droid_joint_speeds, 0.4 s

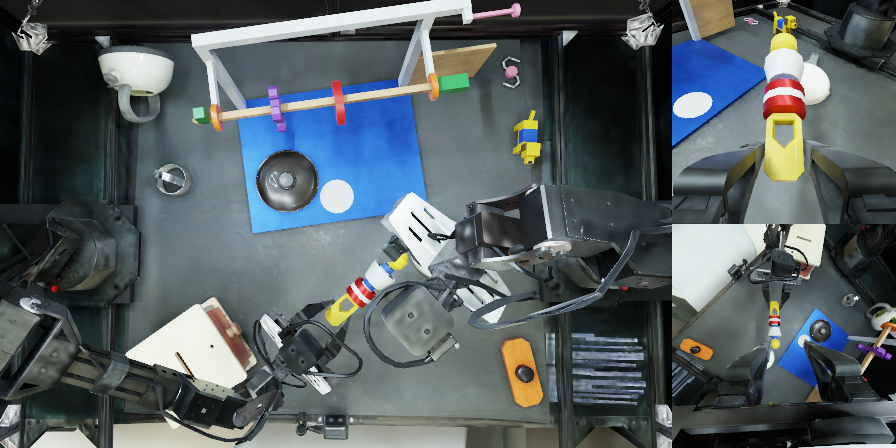R joints -6 -12 0 18 76 -52, -23 -82 325, -26 42 -87, 71 69 13, 46. L joints -33 21 17 77 60 -127, -101 -6 109, 56 -68 -47, -74 -66 9, 32. Camera 3 -10 870, 6 1 -100, 0 -100 -1

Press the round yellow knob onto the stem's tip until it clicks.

[-0.20, -0.08, 0.21, 0.16, -0.09, 0.24, 0.27, 0.19, 0.28, -0.43, -0.55, 0.01, 0.43, 0.68]
